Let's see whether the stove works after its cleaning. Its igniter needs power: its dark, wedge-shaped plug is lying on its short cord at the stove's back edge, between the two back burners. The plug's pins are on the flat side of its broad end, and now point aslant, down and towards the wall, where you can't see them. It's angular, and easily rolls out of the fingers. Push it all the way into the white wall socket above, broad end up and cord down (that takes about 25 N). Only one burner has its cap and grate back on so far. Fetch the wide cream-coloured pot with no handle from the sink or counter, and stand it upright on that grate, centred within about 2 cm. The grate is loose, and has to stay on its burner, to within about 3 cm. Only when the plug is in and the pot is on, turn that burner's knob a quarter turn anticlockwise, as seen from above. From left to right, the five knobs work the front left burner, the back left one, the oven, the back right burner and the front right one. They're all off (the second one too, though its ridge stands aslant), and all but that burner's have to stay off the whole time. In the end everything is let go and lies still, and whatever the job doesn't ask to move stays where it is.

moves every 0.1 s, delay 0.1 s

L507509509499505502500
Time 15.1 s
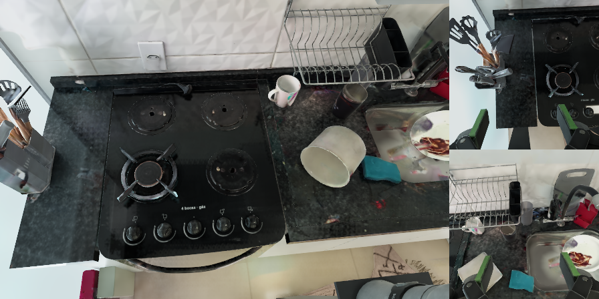C562 R645584335491556583600502510085e613553171 L404584311495587548599500511085e402540160

L514519519499510504500
L515519520499510504500
L521525526498512505500
L524528530498515506500
L527531534498517507500
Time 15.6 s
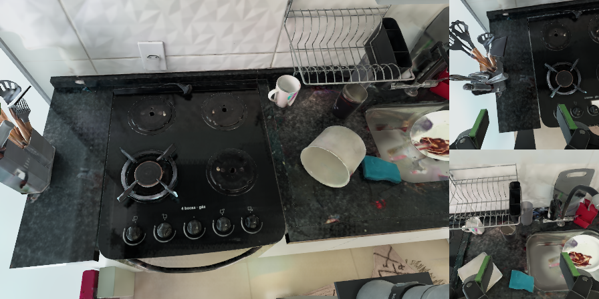C562 R645584335491556583600502510085e613553171 L407589315496588547600504502085e401535165

L522524528499513505500
L522525529498514505500
L523525531499515506500
L526526535499517507500
L522520529499513506500
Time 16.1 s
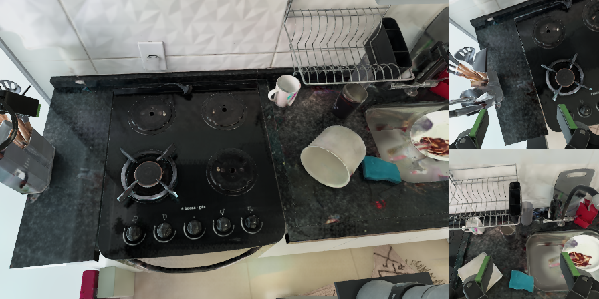C562 R645584335491556583600502510085e613553171 L414600324498589546598510485085e399525178

L525522530498514506500
L527523531498515506500
L531526534499517507500
L526521529499514505500
L528524529499515505500
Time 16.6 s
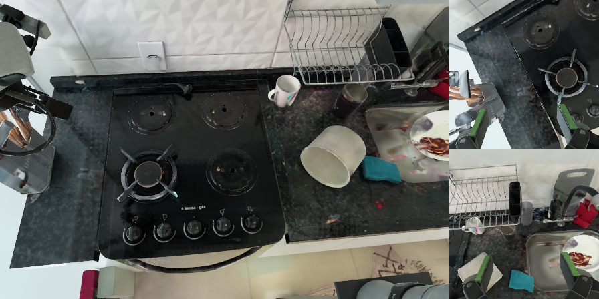C562 R645584335491556583600502510085e613553171 L422609332499590544594517469085e400518193

L529525530500516505500
L531526530501517506500
L534529531501519506500
L536531531501520506500
L534530530501519505500
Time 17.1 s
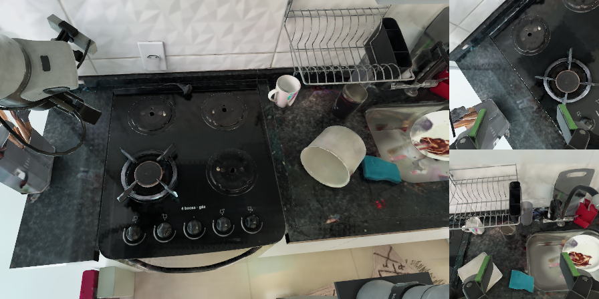C562 R645584335491556583600502510085e613553171 L431618339501590544585523452085e402514209

L535531529501519505500
L536532529501520505500
L535531529502519505500
L535532531502519505500
L534532532502519505500
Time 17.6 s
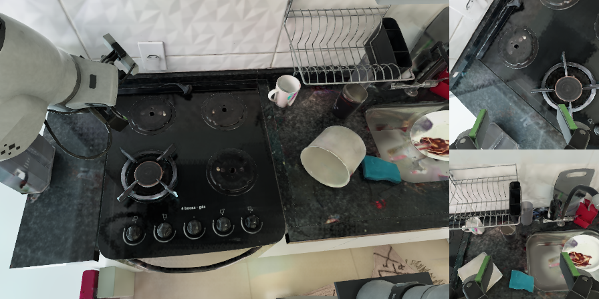C562 R645584335491556583600502510085e613553171 L442630346504590544569529434085e404513227

L533531531501518504500
L534531533501518503500
L534532535501518503500
L531529534502517503500
L529529536505518505500
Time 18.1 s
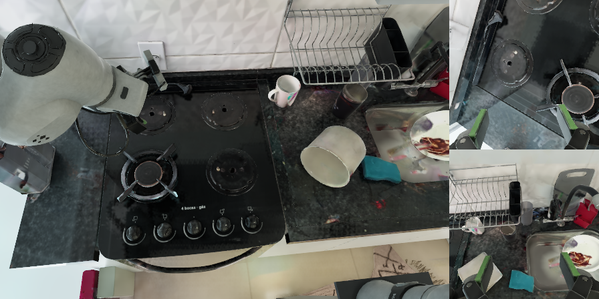C562 R645584335491556583600502510085e613553171 L452641355507590543549534420085e405517246

L527529537508519507500
L526530539510520509491
L527531539511521509491
L526530541512521510489
L525530543512521510495
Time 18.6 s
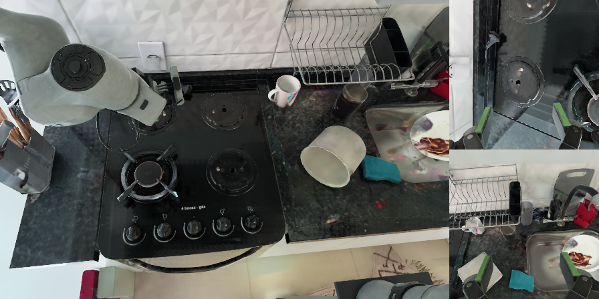C562 R645584335491556583600502510085e613553171 L458651365508587549523546414075e408525262

L523529545513522510491
L522528547513522510495
L521528548513522510492
L521528548512522510495
L522528547512522510492
